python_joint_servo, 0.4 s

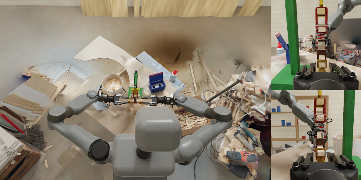R joints 12 34 -84 87 76 34 -49, 432 -14 85, 2 100 -8, 100 -2 1, 37. L joints 156 32 -88 -84 -75 -33 55, 435 94 86, -1 -98 -17, -100 2 -2, 36. Camera -119 35 1295, 47 0 -88, 0 -100 -1
right.servo_j([0.211, 0.587, -1.458, 1.521, 1.325, 0.600, -0.850])
right.gripper.move(0.037)
left.servo_j([2.725, 0.566, -1.544, -1.459, -1.312, -0.574, 0.955])
left.gripper.move(0.036)

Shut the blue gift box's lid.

right.servo_j([0.192, 0.509, -1.422, 1.482, 1.358, 0.606, -0.985])
right.gripper.move(0.038)
left.servo_j([2.711, 0.503, -1.547, -1.401, -1.360, -0.589, 1.094])
left.gripper.move(0.037)
